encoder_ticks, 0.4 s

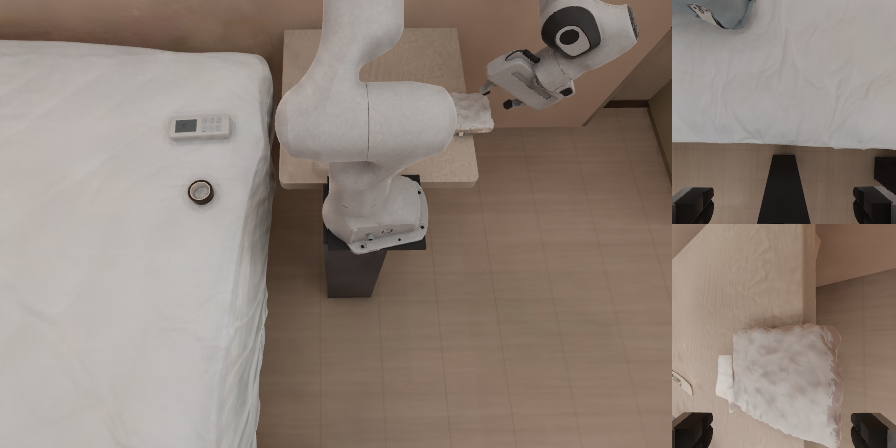R joints -89 59 -61 -120 65 92 -57, -336 -598 88, 60 -3 -80, -80 0 -60, 78. L joints 0 -39 1 -160 0 119 44, 320 331 361, -2 0 -100, 3 -100 0, 78. Camera 47 38 936, -1 -36 -93, -100 1 0
1033,2724,1352,678,2793,3090,1400,78,2052,1602,2057,233,2052,3401,2550,78

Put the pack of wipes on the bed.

772,2850,1502,971,2726,2884,1451,78,2052,1602,2057,233,2052,3401,2550,78
